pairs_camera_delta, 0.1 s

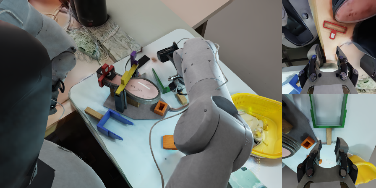R 134 -18 1047, -4 30 95, 92 -37 15, 42. L -331 49 1049, -40 68 61, -51 -72 47, 50. Camera 986, 0 -54 -84

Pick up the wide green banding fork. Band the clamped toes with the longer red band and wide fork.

R: rotation rx=+0.1 ry=-0.1 rz=-0.1 grip=-1 | L: position x=-21 y=+8 z=+11 rotation rx=-0.2 ry=+5.7 rz=+11.5 grip=+1
